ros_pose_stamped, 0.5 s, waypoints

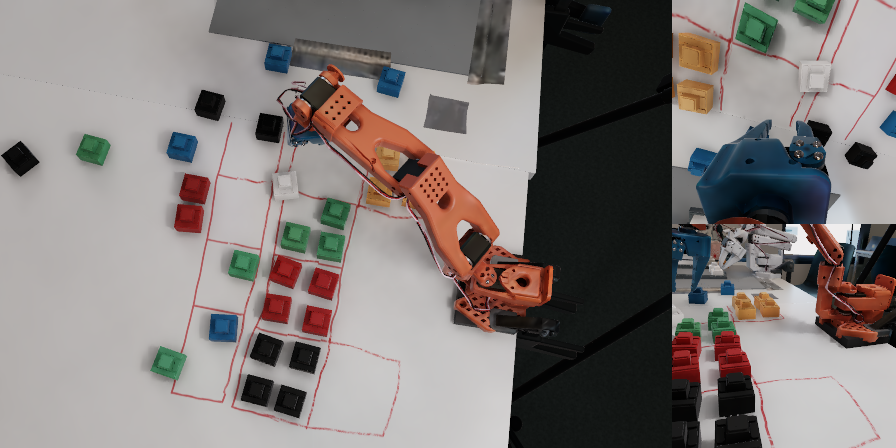R 241 -147 52, 6 -6 -100, 96 28 4, 26. Camera 150 212 896, 4 -29 -96, -99 -15 0
pose: {position: {x: 0.2408, y: -0.1470, z: 0.0525}, orientation: {x: 0.600, y: 0.799, z: -0.006, w: 0.042}}
gripper: {position: 0.0258}

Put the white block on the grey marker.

pose: {position: {x: 0.2533, y: -0.1225, z: 0.0631}, orientation: {x: 0.605, y: 0.794, z: -0.001, w: 0.055}}
gripper: {position: 0.0249}
